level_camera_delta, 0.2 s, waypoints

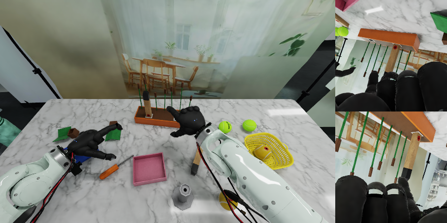R 36 452 362, -58 74 35, 22 55 -80, 83, tips -33 -91 203, -21 -196 195, -10 -130 105, 7 -131 92, 23 -123 99. L -205 485 267, 78 62 6, 4 -16 99, 94, tips -69 87 202, -64 205 188, -21 130 100, -12 126 85, 11 123 92. Camera 611, 0 74 68, 100 0 0

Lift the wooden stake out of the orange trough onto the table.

R486497506509495485495t504497501i503503500 L500500500500500500500
